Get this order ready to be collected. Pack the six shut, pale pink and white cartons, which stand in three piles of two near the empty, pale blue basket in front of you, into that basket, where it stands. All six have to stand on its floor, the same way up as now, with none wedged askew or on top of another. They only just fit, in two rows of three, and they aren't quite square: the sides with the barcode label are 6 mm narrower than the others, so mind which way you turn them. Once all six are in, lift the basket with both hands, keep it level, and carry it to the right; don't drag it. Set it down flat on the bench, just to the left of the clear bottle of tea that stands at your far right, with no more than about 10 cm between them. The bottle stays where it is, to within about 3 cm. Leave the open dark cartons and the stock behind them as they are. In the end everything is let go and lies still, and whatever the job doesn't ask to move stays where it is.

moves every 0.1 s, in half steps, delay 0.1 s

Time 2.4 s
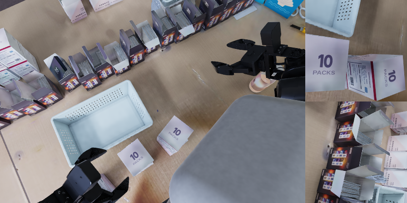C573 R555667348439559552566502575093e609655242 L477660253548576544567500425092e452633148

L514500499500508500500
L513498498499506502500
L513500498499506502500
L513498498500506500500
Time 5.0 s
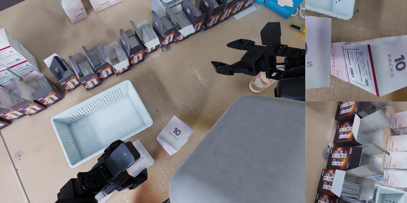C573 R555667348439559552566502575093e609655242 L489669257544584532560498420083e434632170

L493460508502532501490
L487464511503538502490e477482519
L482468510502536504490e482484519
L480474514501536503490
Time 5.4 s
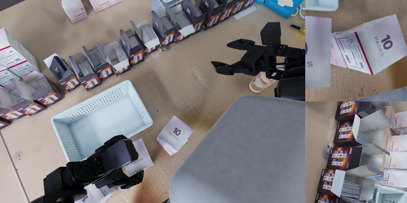C573 R555667348439559552566502575093e609655242 L488662257551584520537499407083e429628174

L479476516502536501490
L475482518502536501490
L474486517502536501490e470466531
L473492519500536500490e470464536
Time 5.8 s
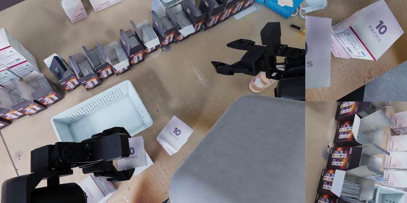C573 R555667348439559552566502575093e609655242 L486658260555583505509500400083e426625180

L466496522499536502490
L468502523499538502490
L470504527502538501490e488488551
L467510529500536500490e489484554
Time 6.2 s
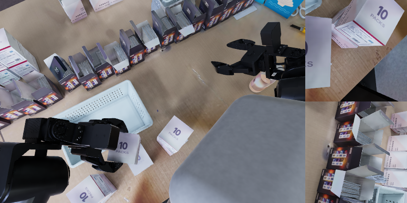C573 R555667348439559552566502575093e609655242 L478658264553584488477500403083e422622191

L462512529500536500490
L464514530500538500490
L467512529500538500490
L464512530498538499490
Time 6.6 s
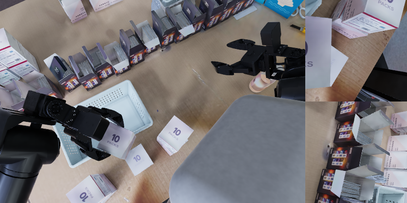C573 R555667348439559552566502575093e609655242 L472661268549584476454501411083e421618201

L462514529497538501490
L460516528499536502490
L460514528499536502490
L474508517498522503490e499448553
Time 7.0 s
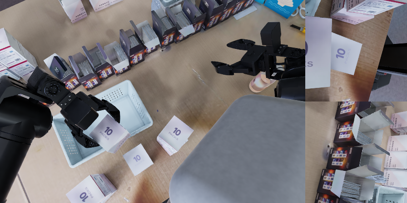C573 R555667348439559552566502575093e609655242 L465664274540583462431501428083e420607216

L476506516500520504490
L477508515499524502490
L480508518499522502490
L484504511499512502490
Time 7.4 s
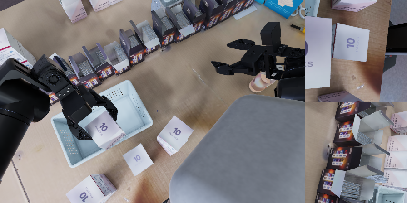C573 R555667348439559552566502575093e609655242 L461665276534584457421500438083e421601224

L485502510499510502490
L488504509500512500490e511476532
L489504510499512502490
L488502509499510502490
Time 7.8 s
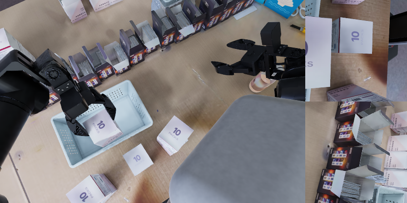C573 R555667348439559552566502575093e609655242 L458666277530583454416500445083e424597231

L490502508500510500490
L490502508502510501490
L490502508501508503490
L494500506
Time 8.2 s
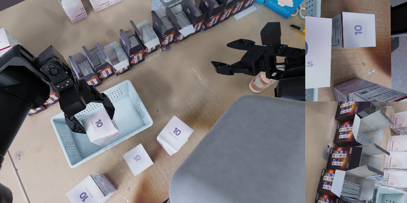C573 R555667348439559552566502575093e609655242 L457667279527584453413500450083e426596235

L498498503
hold
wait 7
L496516502
L495530504
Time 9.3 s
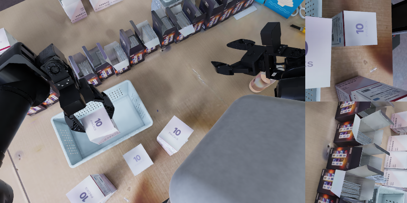C573 R555667348439559552566502575093e609655242 L456668279527584453413500451083e427596237

L496554502499502502490
L499568502e528522528
L500570500e529522529
L490570497
